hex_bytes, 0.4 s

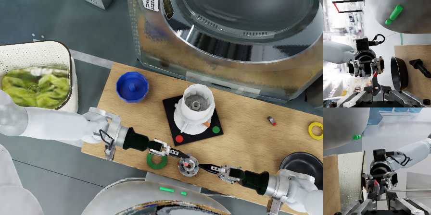R 121 977 147, -96 0 28, 0 -100 0, 13. L 72 984 177, 95 9 -28, -6 99 11, 12. Camera 1264, 0 95 32, 100 0 0

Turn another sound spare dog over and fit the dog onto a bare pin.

800800800800800800DF581A7B88638FF7EF6F9F0F
